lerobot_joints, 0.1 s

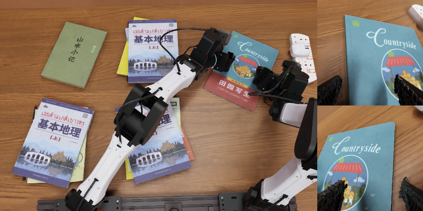R joints -19 111 41 31 -13 18, 432 -360 38, 82 -4 -58, -31 -87 -38, 64. L joints -40 155 124 -6 13 -18, 511 -220 36, 45 -68 -58, -59 -71 38, 63. Camera 32 35 897, 32 -1 -95, -3 -100 0
{"right_j1.pos": -19.0, "right_j2.pos": 110.6, "right_j3.pos": 40.7, "right_j4.pos": 31.0, "right_j5.pos": -13.4, "right_j6.pos": 18.1, "right_grip.pos": 71, "left_j1.pos": -40.3, "left_j2.pos": 154.7, "left_j3.pos": 124.1, "left_j4.pos": -6.3, "left_j5.pos": 13.4, "left_j6.pos": -17.5, "left_grip.pos": 70}

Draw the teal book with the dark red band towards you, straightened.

{"right_j1.pos": -19.0, "right_j2.pos": 112.8, "right_j3.pos": 40.7, "right_j4.pos": 30.7, "right_j5.pos": -13.4, "right_j6.pos": 18.1, "right_grip.pos": 70, "left_j1.pos": -40.3, "left_j2.pos": 154.8, "left_j3.pos": 122.8, "left_j4.pos": -6.7, "left_j5.pos": 12.7, "left_j6.pos": -17.4, "left_grip.pos": 69}
